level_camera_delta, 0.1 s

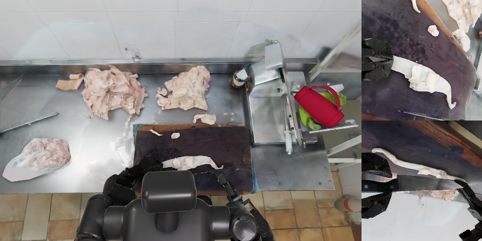R 184 1216 181, -53 19 83, -21 -97 9, 31. L -88 1292 232, 57 74 36, 54 0 -84, 0. Camera 1343, 1 94 35, 100 -1 0

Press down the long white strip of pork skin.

R498524494499501500469 L499503499499500500500
